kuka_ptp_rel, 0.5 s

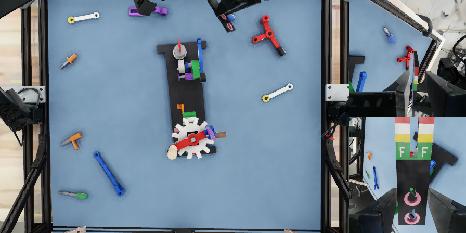R joints -48 115 104 -69 -45 17, 226 -94 196, -40 60 -69, 35 -60 -72, 34. L joints 37 118 107 -37 19 -87, 282 -16 214, 11 -72 -68, 40 -60 70, 17. Camera 4 2 697, -2 3 -100, 0 -100 -3

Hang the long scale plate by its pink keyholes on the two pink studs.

R: GRIP(0.0)
L: PTP_REL {A1 -0.41, A2 1.45, A3 0.63, A4 0.90, A5 -0.27, A6 -0.31}
L: GRIP(16.2)
